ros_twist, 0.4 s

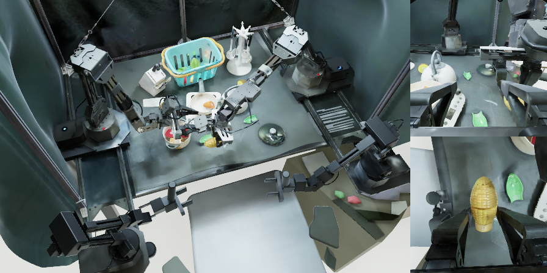R -226 49 81, -2 26 -97, 100 -5 -3, 33. L -143 100 144, -7 -99 -12, -100 7 5, 68. Camera -905 315 1212, 53 -17 -83, -30 -95 0

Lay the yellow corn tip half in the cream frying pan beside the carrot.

right_twist: {linear: {x: 0.064, y: -0.039, z: 0.039}, angular: {x: 0.01, y: -0.08, z: -0.04}}
right_gripper: {position: 0.000}
left_twist: {linear: {x: -0.080, y: -0.007, z: -0.064}, angular: {x: 0.06, y: -0.17, z: -0.05}}
left_gripper: {position: 0.068}
